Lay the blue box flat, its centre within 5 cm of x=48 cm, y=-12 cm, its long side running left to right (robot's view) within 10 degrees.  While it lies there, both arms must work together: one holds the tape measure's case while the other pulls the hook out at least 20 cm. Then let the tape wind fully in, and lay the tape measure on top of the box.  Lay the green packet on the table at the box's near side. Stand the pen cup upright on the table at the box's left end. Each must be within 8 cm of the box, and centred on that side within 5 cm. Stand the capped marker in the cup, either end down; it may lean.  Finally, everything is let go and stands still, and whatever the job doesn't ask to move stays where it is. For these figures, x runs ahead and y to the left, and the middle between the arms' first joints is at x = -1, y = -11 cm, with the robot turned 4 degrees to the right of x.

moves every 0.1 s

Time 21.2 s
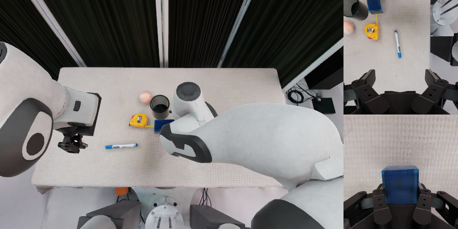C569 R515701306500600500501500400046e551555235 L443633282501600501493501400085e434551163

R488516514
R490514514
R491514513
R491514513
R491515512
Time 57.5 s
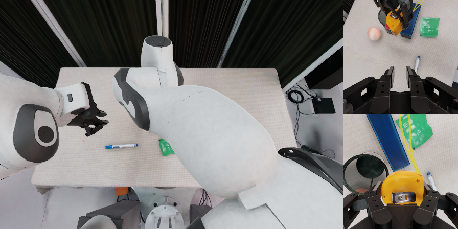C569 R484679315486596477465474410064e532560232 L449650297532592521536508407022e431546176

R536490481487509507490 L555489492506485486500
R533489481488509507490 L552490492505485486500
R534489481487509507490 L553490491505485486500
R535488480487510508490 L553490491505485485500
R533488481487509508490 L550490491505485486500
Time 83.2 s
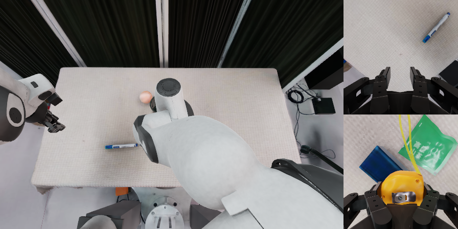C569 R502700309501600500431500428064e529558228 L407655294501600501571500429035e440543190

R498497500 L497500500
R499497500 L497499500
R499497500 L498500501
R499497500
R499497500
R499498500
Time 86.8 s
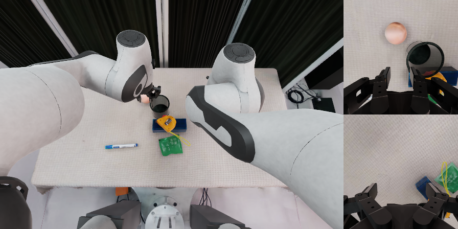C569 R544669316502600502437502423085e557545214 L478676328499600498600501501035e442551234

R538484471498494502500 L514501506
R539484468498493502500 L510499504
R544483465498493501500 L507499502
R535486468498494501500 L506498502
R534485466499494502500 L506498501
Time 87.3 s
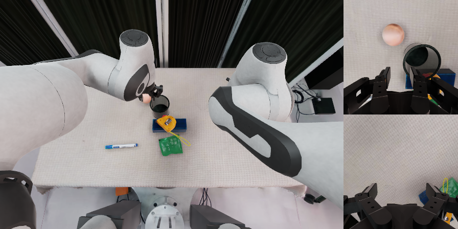C569 R557664311502600501439502421085e566544207 L479676329499600498600501502035e442551236

R534485463499493502500 L506498501
R539484460499492502500 L506498501
R531488464499493502500 L506498501
R530487462499493502500e527501455 L506498501
R526489462499493502500e524502456 L506498501
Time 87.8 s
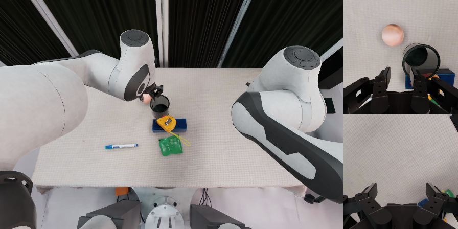C569 R568660305501600501442501419085e573543198 L480676329499600498600501502035e442551236

R525490462499493501500 L505498501
R523490465499494501500 L503499500
R518491467499494501500
R512493473500495501500
R509495475500495501500
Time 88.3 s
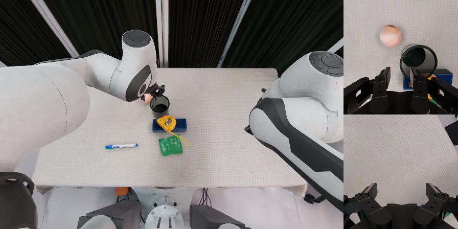C569 R577656299500600501444501417085e578544190 L481676329500600499600500501035e443551236

R508497475500495500500
R508498475499495500500
R509497475499495500500
R509497476499495500500
R509496476499495500500
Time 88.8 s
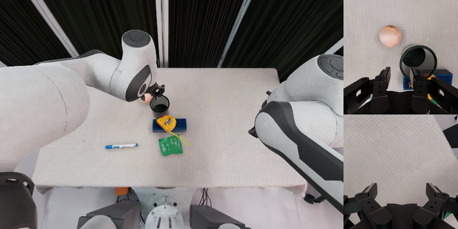C569 R579655296500600500445501417085e579544187 L481676329500600500600500501035e443551236

R508497477500495500500
R506498479500495500500
R503499480500495500500
R502500481499496501500
R501500482499496500500
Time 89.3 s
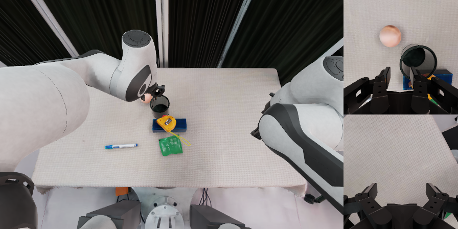C569 R581655295500600501445501416085e580545184 L481676329500600500600500501035e443551236

R502500483499496500500
R502500483499496500500
R502500483499496500500
R502500483499496500500
R502500483499496500500
R502500483499496500500
R501499486500497501500
R500498490
R499498494
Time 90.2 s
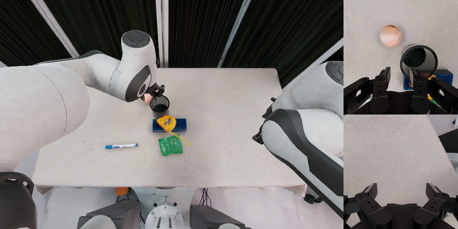C569 R581655291500600500448500415085e581545181 L481676329500600500600500501035e442551236

R499498497
R500499499
hold
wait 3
L501513501
L502523502
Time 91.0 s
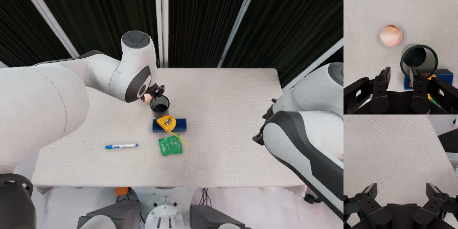C569 R581655291499600500448500415085e582546180 L481676329499600500600501501035e442551236

L503527503
L504531503
L504531505
L504529506
L503525506
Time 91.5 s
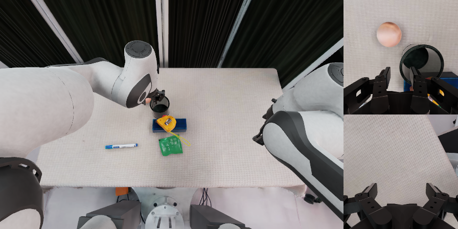C569 R581655291500600500448500415085e582546180 L481684328500600500600500501035e442553240

L502522506
L502519506
L502518506
L502517506
L502518505
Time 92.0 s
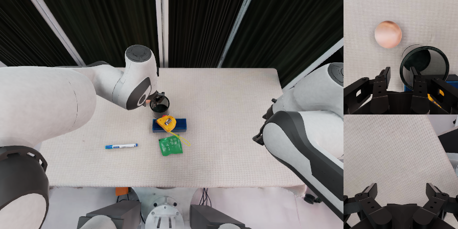C569 R581655291500600500448500415085e582546180 L481688328500600500600500501035e442555242

L503516505
L503514505
L503511505
L502509505
L502509506
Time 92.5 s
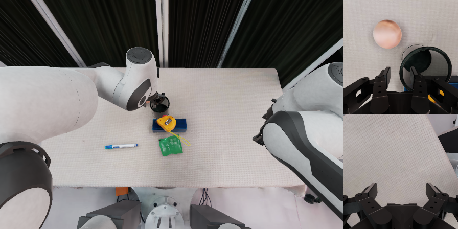C569 R581655291500600500448500415085e582546180 L481690328500600500600500501035e442556244

L502508506
L502507506
L502506506
L502505506
L503505505
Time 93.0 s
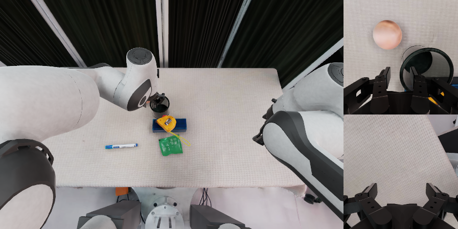C569 R581655291500600500448500415085e582546180 L481691328500600500600500501035e443556244

L503504504
L502502503
L501501503
L500501503
L500501502
L501501502
L501501502
L501501502
L501501502
L501501502
L501501502
hold
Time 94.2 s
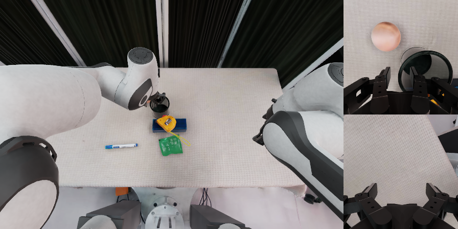C569 R581655291500600500448500415085e582546180 L482692329500600500600500501035e443557245

hold
hold
hold
hold
hold
L499499499500500500465
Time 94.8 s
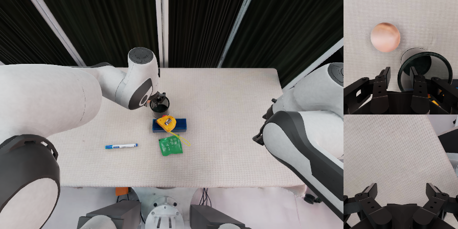C569 R581655291500600500448500415085e582546180 L482692330500600500600500501034e443557246

L499499499500500500465
L499499499500500500467
L499499499500500500482
L499500498499500500493
L499501497499500500494
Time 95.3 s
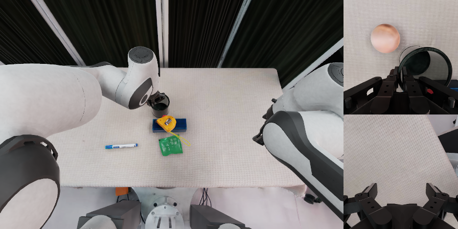C569 R581655291500600500448500415085e582546180 L482692330500600500600500501006e443557246

L499501497499500500494
L499501497499500500494
L499501497
L499501497
L499501497
L499501497
L499501497
L499501497
L499501497
L499501497
L499501497
L499501497
L499501497
L499501497
L499487497
L499473498
L486462489
L474452484
L464458479503502499494
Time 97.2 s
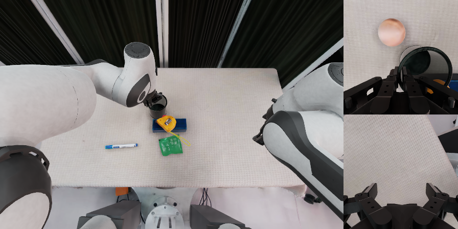C569 R581655291500600500448500415085e582546180 L478686327499600497600501503006e442554241

L457467474503502499494
L456478470503502499494
L470486477503502499494
L471490479504502499494
L471491482505502498494
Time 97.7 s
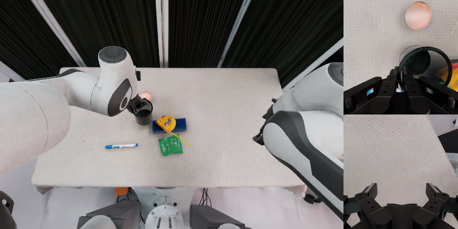C569 R581655291500600500448500415085e582546180 L464682317498600495600502502006e440548229

L469493482505502498494
L471500486505501498494
L477505491506501498494
L486506497506501498494
L494507501505502498494
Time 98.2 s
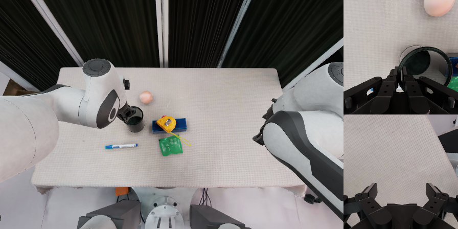C569 R581655291500600500448500415085e582546180 L454686310499600495600501503006e439547226

L499506505505502498494
L501506509505502499494
L501505511505502499494
L501506512505502499494
L500507512505502499494
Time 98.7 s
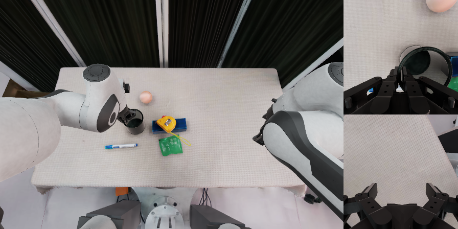C569 R581655291500600500448500415085e582546180 L454689309500600495600500503006e439547227

L500507512505502499494
L499508512505502500494
L499506512505502500494
L500503512505502500494
L501501511504502500494
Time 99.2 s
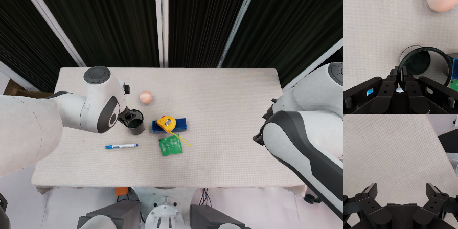C569 R581655291500600500448500415085e582546180 L454691309500600496600500502006e438548229

L501501511504502500494
L501501511504502500494
L501501511504501500494
L501501511504501500494
L501501511504501500494
L501501511504501500494
L501501511504501500494
L501501509504501500494
L501500507
L501500504
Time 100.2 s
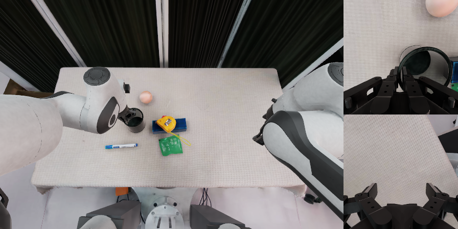C569 R581655291500600500448500415085e582546180 L454692311500600499600500501006e438548230

L502500502
L502500502
L502500502
R487504500500498499460 L501500501500500500529
R474507499500496498460 L501500501500500500529
R460511498500495498460 L501500501500500500529
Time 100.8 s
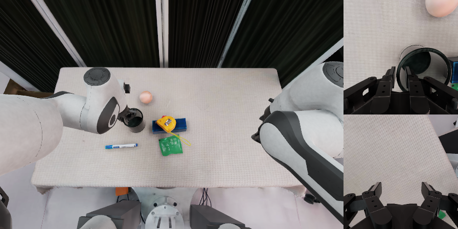C569 R578655291501600500451500413063e581545181 L454692311500600499600500501024e438549230

R450515497500494498465 L501499502500500500517
R446517496500495498480 L501497503501500500505
R446518497501496499491 L501497503
R447517497501497499500 L501497503
R447517498501497500500 L501497502
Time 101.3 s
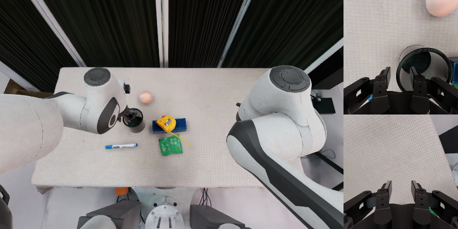C569 R563659290506600498459501409035e578544185 L454692311500600499600500501035e438549231

R447517497501497500500 L501487502
R446517497501497501500 L501478502
R445517497500497501500 L501469502
R445517497500497501500 L494460496
R446516497500498501500 L487453489
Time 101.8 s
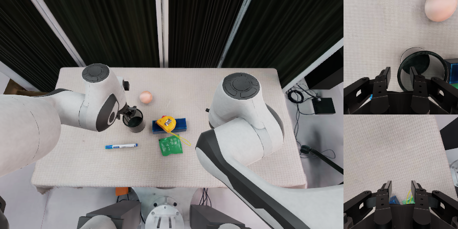C569 R543664289509600498468502405035e572543192 L453688313500600500600500502035e438548228

R446515499501498501500 L481450484
R447513501501498500500 L470457477
R447513502500498500500 L462466471
R447513502500498500500 L457475466
R460510503 L467483470
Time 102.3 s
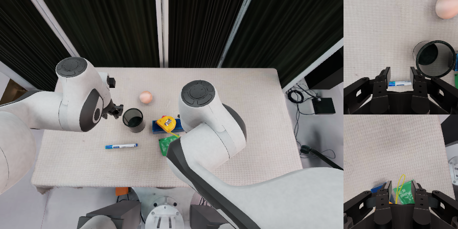C569 R525669287512599499475502403035e565543199 L442677308499600500600501502035e439544215

R460510503501500501500 L468484470
R459510503501499501500 L468483470
R453510502500499501500 L464482468
R461508501 L472483473
R458509502500500501500 L471482472
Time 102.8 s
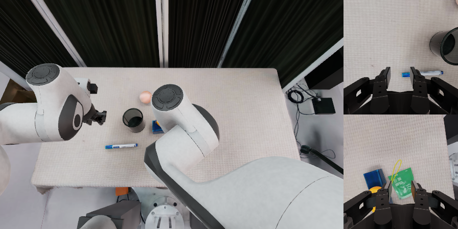C569 R513672287514599499481502402035e557543205 L430675302498600500600502502035e439543207

R457510502501499501500 L470482471
R452510502501499501500 L466481468
R460508502 L473484473
R458508502500500501500 L472483472
R457509502500499501500 L470483471
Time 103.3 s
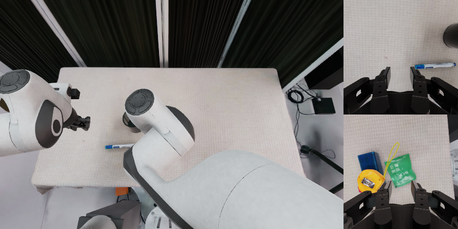C569 R499676286517599499487502401035e547546210 L417671294499600499600501502035e439542200

R452509502500499500500 L466482469
R461507501 L473484474
R459507501500500500500 L471484473
R458508500500500500500 L469484471
R454507500499499500500 L464483468
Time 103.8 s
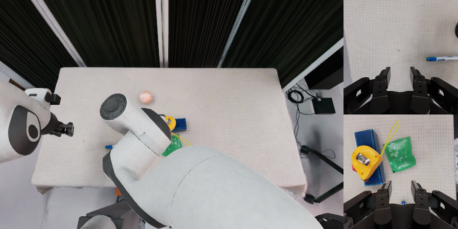C569 R485680286519598501494502400035e538549214 L405668288500600500600500503035e439542194

R463505500 L472485473
R461505500499500500500 L471485472
R459506501500500500500 L471484472
R453506501500499500500e477516515 L466484469
R462504500e482513512 L474485474
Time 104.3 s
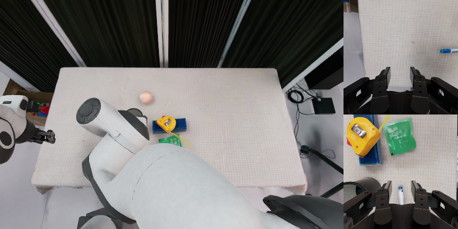C569 R471684285520598501500501400035e529554218 L392665280500600500600500503035e439543190

R460505501500500500500 L473484473
R461505505500500499500 L471484473
R457505506500499498500 L467482471
R465502507 L474484477
R462503506501499499500 L472483477
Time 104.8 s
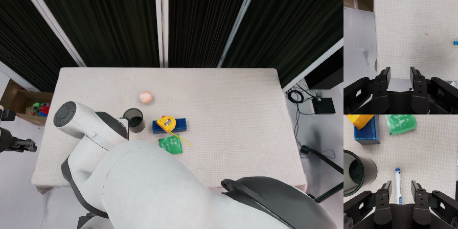C569 R457688284522598500505499400035e521560222 L380663273499600500600501503035e440543187

R460504505502499499500 L471482476
R456504504502498499500 L466481474
R464501504 L474483478
R470500505502500499500 L474484478
R478498506502500499500 L476485480
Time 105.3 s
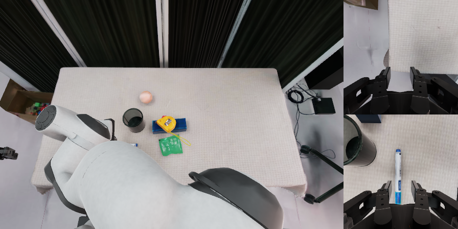C569 R445692283523597500510498401035e514566225 L368660266499600500600501503035e439543186

R482495507 L477486481
R484494507 L478487482
R486493506503501500500 L482489485
R489492506503501500500 L488491489499502499500
R492492505503501500500 L491493490499503499500
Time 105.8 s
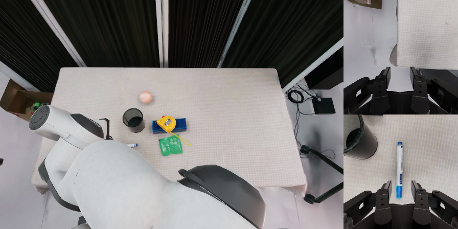C569 R441693283524597500511497401035e511569226 L360657261499600501600501504035e439543185

R494491505503501500500 L492494491498503498500
R496491505503502500500 L492494491498503498500
R496490505503502500500 L491494491498503498500
R497490505503502500500 L490494491499503499500
R497490505503502500500 L491494491499503499500
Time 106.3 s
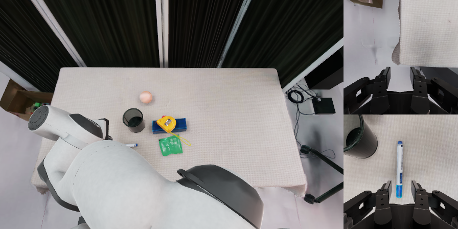C569 R441693283524597500511497401035e511570226 L357656259499600501600501503035e438543186

R497490505503502500500 L493495492499502499500
R496490505503502500500 L496495494499502498500
R496490505503502500500 L498496495499503498500
R496491505503502500500 L499496496499503498500
R496491505503502500500 L500496496499503498500
